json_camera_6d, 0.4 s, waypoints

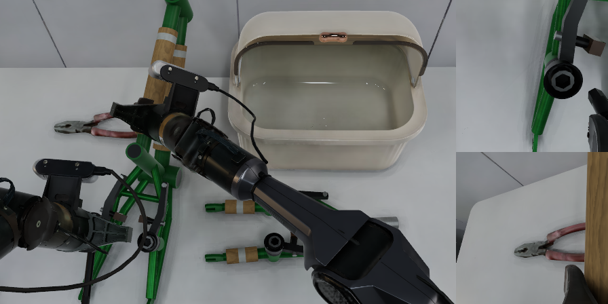R -137 -68 862, -46 -27 84, 83 21 52, 32. L -204 124 762, 12 24 96, 99 6 -14, 10. Camera 852, -5 -54 -84
{"right": {"position": [-0.137, -0.068, 0.862], "rotation": [0.319, -0.939, -0.126, 0.826, 0.210, 0.523], "gripper": 0.032}, "left": {"position": [-0.204, 0.124, 0.762], "rotation": [0.089, -0.970, 0.226, 0.988, 0.057, -0.142], "gripper": 0.010}}

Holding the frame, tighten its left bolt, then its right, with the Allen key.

{"right": {"position": [-0.137, -0.068, 0.862], "rotation": [0.319, -0.939, -0.126, 0.826, 0.211, 0.523], "gripper": 0.000}, "left": {"position": [-0.157, 0.138, 0.745], "rotation": [-0.139, -0.955, 0.263, 0.984, -0.164, -0.076], "gripper": 0.000}}
